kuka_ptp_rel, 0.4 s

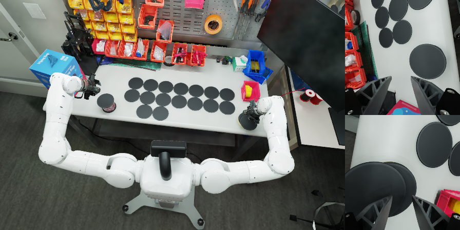R joints 50 -10 -49 -81 6 -14 73, 448 -502 75, 29 3 -96, 94 20 29, 32. L joints -71 -16 58 -80 -19 -19 -72, 495 448 222, 50 -17 -85, -80 27 -53, 32. Camera -194 -13 1202, 48 1 -88, 5 -100 2

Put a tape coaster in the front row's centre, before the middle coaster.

R: PTP_REL {A1 7.80, A2 33.45, A3 13.87, A4 -18.09, A5 -15.45, A6 -7.72, A7 6.93}
R: GRIP(31.9)
L: GRIP(32.0)
